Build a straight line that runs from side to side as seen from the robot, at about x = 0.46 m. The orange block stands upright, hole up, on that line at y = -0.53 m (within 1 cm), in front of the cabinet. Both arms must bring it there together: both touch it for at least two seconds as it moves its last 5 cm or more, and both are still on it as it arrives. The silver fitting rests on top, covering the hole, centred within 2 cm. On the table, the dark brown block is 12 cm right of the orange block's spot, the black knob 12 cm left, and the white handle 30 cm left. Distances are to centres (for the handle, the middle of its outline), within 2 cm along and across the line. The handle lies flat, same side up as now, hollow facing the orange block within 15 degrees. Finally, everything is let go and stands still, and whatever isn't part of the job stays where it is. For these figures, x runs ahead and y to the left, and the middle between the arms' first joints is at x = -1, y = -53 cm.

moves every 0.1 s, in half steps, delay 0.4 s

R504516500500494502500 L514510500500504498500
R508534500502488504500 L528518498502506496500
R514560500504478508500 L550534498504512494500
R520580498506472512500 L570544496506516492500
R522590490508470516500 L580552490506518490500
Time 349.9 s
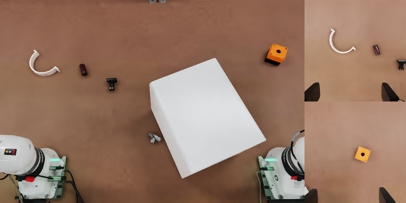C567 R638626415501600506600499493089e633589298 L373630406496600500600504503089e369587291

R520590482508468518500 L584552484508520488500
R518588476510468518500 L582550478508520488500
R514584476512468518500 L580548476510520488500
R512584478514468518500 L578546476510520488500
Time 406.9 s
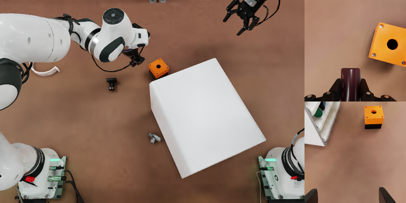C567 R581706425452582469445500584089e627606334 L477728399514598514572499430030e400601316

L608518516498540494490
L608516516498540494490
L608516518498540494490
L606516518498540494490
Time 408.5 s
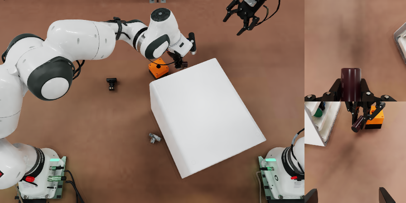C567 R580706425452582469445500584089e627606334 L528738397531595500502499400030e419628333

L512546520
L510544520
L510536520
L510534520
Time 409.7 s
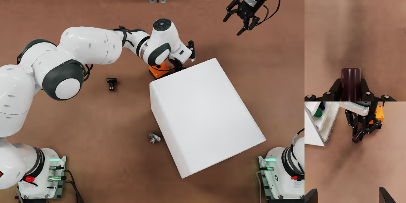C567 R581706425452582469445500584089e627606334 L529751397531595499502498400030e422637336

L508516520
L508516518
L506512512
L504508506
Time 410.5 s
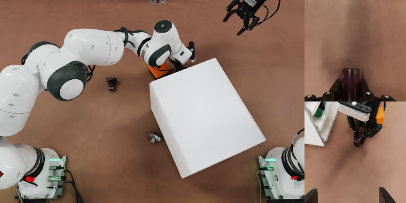C567 R581706425452582469445500584089e627606334 L531754400531595501501501400030e423641337

L496504496
L496504496
L496504496
L496504496
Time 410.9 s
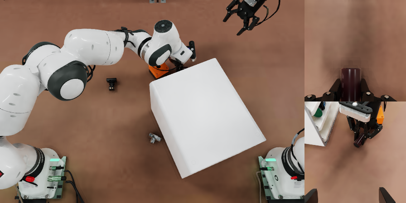C567 R581706425452582469445500584089e627606334 L531754400531595501502500400030e422641337

L496504496
L496504496
L496504496
L496502496500500500528
L496504496500500500528
L496502496500500500528
L496502496500500500521
L500492500502500500508
L500486502
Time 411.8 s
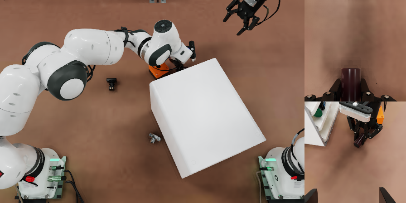C567 R581706425452582469445500584089e627606334 L531754400531595501502500400037e422642338

L500486502
L500486502
L498488500
L498488500
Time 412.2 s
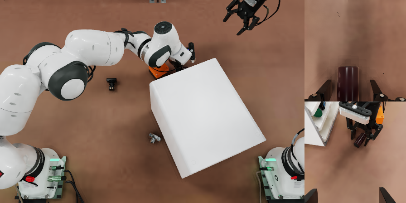C567 R581706425452582469445500584089e627606334 L530756400530595500502499400058e423642338

L496490498
L496494498
L496498496
L496502496
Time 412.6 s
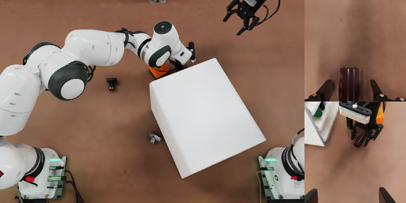C567 R581706425452582469445500584089e627606334 L531755400531595501502500400058e422642338

L496504498
L498502500
hold
hold
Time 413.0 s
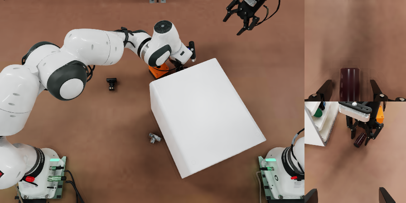C567 R581706425452582469445500584089e627606334 L531754400531595501502500400058e422641337

hold
L496484502
L492468502
L486442500
L480420498
L466410494
L456406490
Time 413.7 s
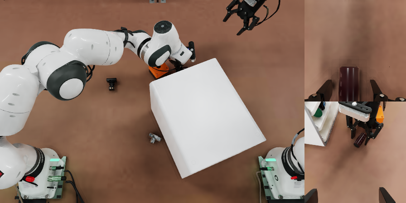C567 R581706425452582469445500584089e627606334 L530753400531595501502501400058e422639337

L438420482496494502500
L426434474494486502500
L412456464492478502500
L406472460492474502500
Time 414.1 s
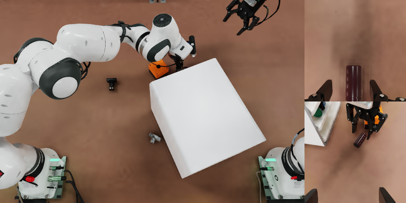C567 R580706425452582469445500584089e627606334 L528741402531595503502502400058e419632335

L404482460494472500500
L404488462496472498500
L404488464496472498505
L404486466496470498506
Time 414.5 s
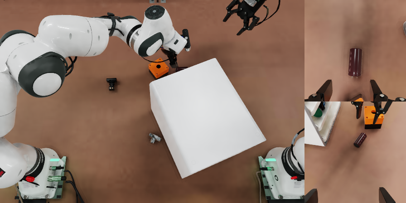C567 R580706425452582469445500584089e627606334 L517733400527596504511501401058e413621331

L406484466496470496506
L408482466498472496500
L410484460498472496500
L412484458498470496500
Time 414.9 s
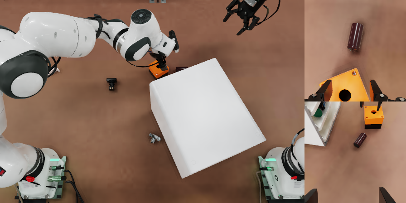C567 R580706425452582469445500584089e627606334 L501732395524597508526501404063e405610325

L416484452498470496500
L420484448500468496500
L426484442500470494505
L430486436502472494505
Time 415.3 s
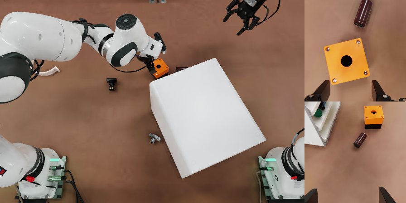C567 R580706425452582469445500584089e627606334 L488731391522597510538501408064e400603320

L436486428502482492507
L442486424504490492500
L450488420504496490500
L458488416506498490500
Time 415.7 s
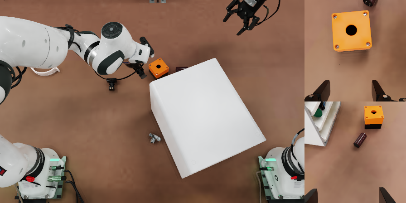C567 R580706425452582469445500584089e627606334 L474731383520597513553501415069e394597311

L468488410506500488500
L474490408506502488500
L484490406506504490505
L488490408508506490505
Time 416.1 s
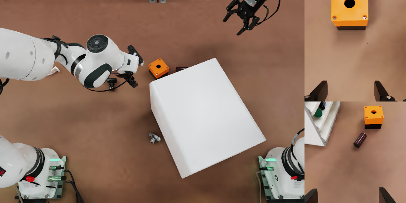C567 R580706425452582469445500584089e627606334 L466731373522596515556501417071e389593304

L498490408508506490506
L504490408508504490500
L512490410508508490500
L520488412508508490500
